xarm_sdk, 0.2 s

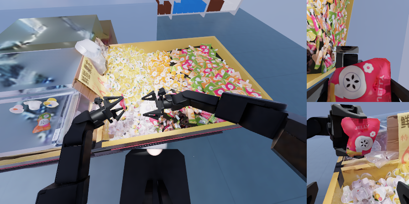R 445 68 310, -15 99 -1, 98 14 -15, 98. L 440 167 344, 60 -80 -8, 17 3 98, 73. Base. Camera 216 25 747, 50 0 -87, 1 -100 1
right.set_servo_cartesian([445.1, 68.4, 309.7, -94.5, -81.6, 12.9])
right.set_gripper_position(836)
left.set_servo_cartesian([439.8, 167.1, 343.9, 94.9, 8.9, 37.7])
left.set_gripper_position(621)
base.move(0.0, 0.0, 0.0)

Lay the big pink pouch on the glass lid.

right.set_servo_cartesian([447.7, 23.0, 305.4, -96.1, -81.6, 14.2])
right.set_gripper_position(846)
left.set_servo_cartesian([432.5, 218.9, 354.2, 99.9, 6.0, 38.7])
left.set_gripper_position(574)
